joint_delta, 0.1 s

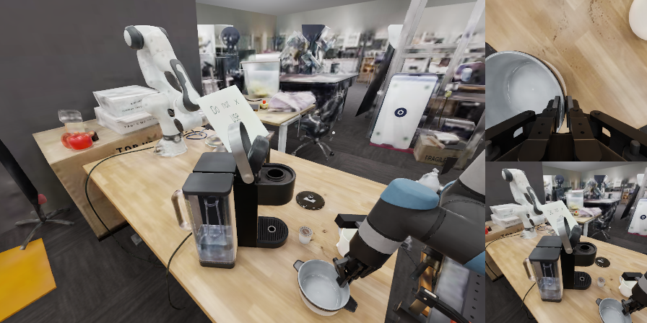R joints -173 -66 148 -181 -79 37, 332 227 67, 11 21 -97, -47 -85 -24, 8. Camera 266 594 594, 69 -52 -50, -61 -79 -3

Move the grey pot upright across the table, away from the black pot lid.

R504539500460498504493
